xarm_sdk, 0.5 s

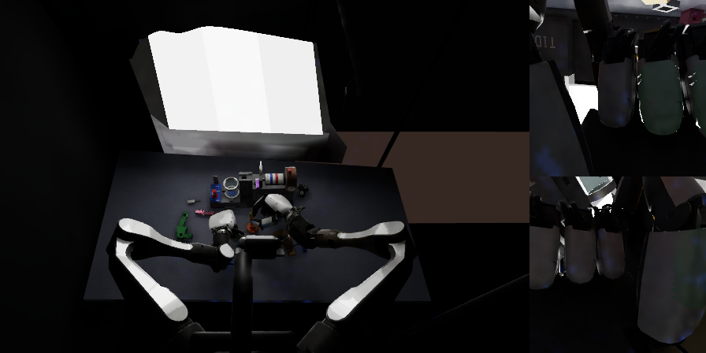R 406 21 91, -17 96 -21, -98 -18 -6, 7, tips 30 89 67, 32 55 71, 19 75 5, 35 73 -7, 50 72 -24. L 385 78 15, 35 -69 -63, 88 47 -2, 22, tips 38 -102 66, 38 -54 68, 19 -76 8, 34 -73 -5, 46 -74 -24. Camera -130 -3 1137, 57 -1 -82, 0 -100 2
right.set_servo_cartesian([405.6, 21.1, 90.9, -163.8, 77.2, -63.5])
right.set_gripper_position(67)
right.move_thumb(29.8, 88.7, 66.9)
right.move_index(31.7, 55.0, 71.3)
right.move_middle(19.2, 75.4, 4.9)
right.move_ring(35.2, 73.0, -7.2)
right.move_little(49.7, 72.1, -24.0)
left.set_servo_cartesian([384.9, 78.4, 14.6, -177.9, 50.8, 119.6])
left.set_gripper_position(195)
left.move_thumb(38.5, -101.9, 65.8)
left.move_index(37.5, -54.4, 67.8)
left.move_middle(19.1, -75.9, 8.0)
left.move_ring(34.1, -73.5, -5.4)
left.move_little(45.8, -73.7, -24.1)

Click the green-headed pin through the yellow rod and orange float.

right.set_servo_cartesian([404.6, 17.9, 84.9, -166.6, 76.2, -66.0])
right.set_gripper_position(0)
right.move_thumb(30.2, 89.4, 66.9)
right.move_index(31.7, 54.5, 71.5)
left.set_servo_cartesian([391.4, 80.7, 23.8, -178.1, 50.8, 119.6])
left.set_gripper_position(263)
left.move_thumb(38.5, -102.4, 65.9)
left.move_index(37.6, -54.1, 67.9)
left.move_middle(19.2, -75.9, 8.1)
